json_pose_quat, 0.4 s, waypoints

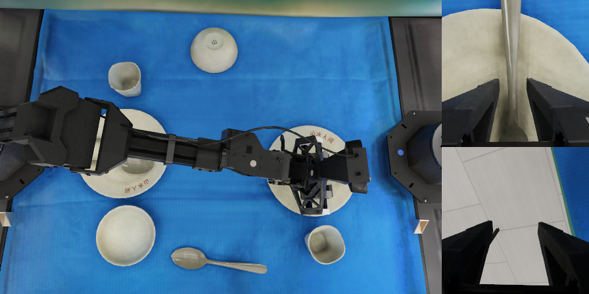R -347 -112 191, -23 14 -96, 90 -34 -27, 37. L -50 -234 35, 1 -66 -75, -100 -2 0, 22. Camera -137 6 678, 24 -2 -97, 1 -100 2
{"right": {"position": [-0.347, -0.112, 0.191], "rotation": [0.123, -0.817, -0.560, 0.058], "gripper": 0.037}, "left": {"position": [-0.050, -0.234, 0.035], "rotation": [0.249, 0.668, -0.655, 0.250], "gripper": 0.022}}

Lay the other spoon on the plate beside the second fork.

{"right": {"position": [-0.297, -0.073, 0.149], "rotation": [0.095, -0.796, -0.598, 0.006], "gripper": 0.038}, "left": {"position": [-0.049, -0.231, 0.041], "gripper": 0.023}}
